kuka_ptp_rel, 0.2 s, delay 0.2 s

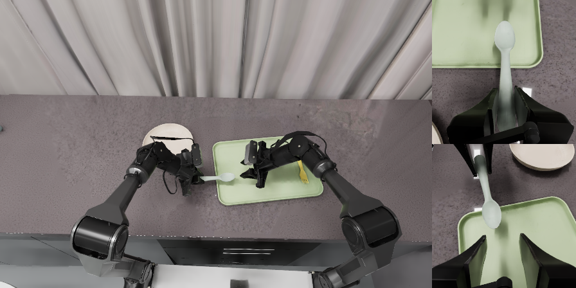R joints 23 94 -74 45 58 -84, 308 -28 101, 8 67 -74, 100 -7 4, 41. L joints -11 84 -61 -35 61 84, 276 124 76, 11 -52 -84, -99 -16 -3, 21. Camera -125 47 878, 56 3 -83, 5 -100 0

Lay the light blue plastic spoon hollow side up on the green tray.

R: PTP_REL {A1 0.11, A2 0.50, A3 -0.45, A4 0.42, A5 0.66, A6 -0.73}
R: GRIP(42.3)
L: PTP_REL {A1 -1.50, A2 1.14, A3 -1.47, A4 0.40, A5 0.19, A6 0.00}
L: GRIP(16.3)
